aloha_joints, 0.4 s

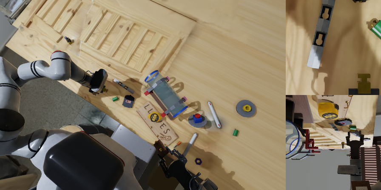R joints -31 82 -83 -101 -39 -90 258, 158 -166 229, 29 95 -11, -96 29 -3, 30. L joints -21 -74 113 117 117 95 -151, 225 281 14, 1 0 -100, -98 -18 -1, 58. Camera 228 -95 763, 11 19 -97, 54 -84 -10
[-0.366, -1.297, 1.977, 2.038, 2.036, 1.664, -2.638, 0.90, -0.532, 1.429, -1.443, -1.758, -0.689, -1.573, 4.507, 0.46]

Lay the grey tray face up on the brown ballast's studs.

[-0.363, -1.292, 1.969, 2.042, 2.025, 1.664, -2.633, 0.09, -0.532, 1.429, -1.443, -1.758, -0.689, -1.573, 4.507, 0.00]
